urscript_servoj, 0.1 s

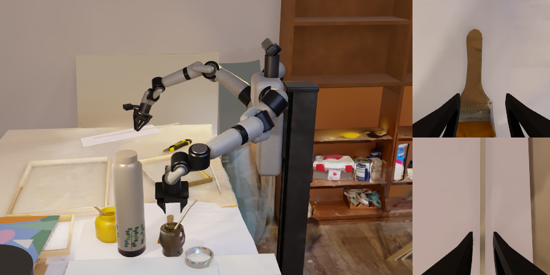R joints 58 165 42 -62 111 27 -43, 644 -366 16, 37 22 -90, 51 -86 0, 20. L joints 42 116 37 -61 45 -38 -91, 399 577 70, 1 -29 -96, -100 -6 1, 46. Torso joints 632. Base. Camera 290 1938 810, 0 -94 -34, -100 0 0
servoj([1.0088, 2.8737, 0.7307, -1.0887, 1.9306, 0.4768, -0.7503]) # right
rq_move(197) # right
servoj([0.7394, 2.0289, 0.6402, -1.0667, 0.7842, -0.6652, -1.5798]) # left
rq_move(124) # left
set_torso([0.632])
set_base([0.000, 0.000, 0.0000])

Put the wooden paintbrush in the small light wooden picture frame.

servoj([1.0041, 2.8737, 0.7325, -1.0949, 1.9288, 0.4768, -0.7480]) # right
rq_move(193) # right
servoj([0.6984, 2.0313, 0.5560, -1.0890, 0.7843, -0.6718, -1.5405]) # left
rq_move(126) # left
set_base([0.000, 0.000, 0.0003])
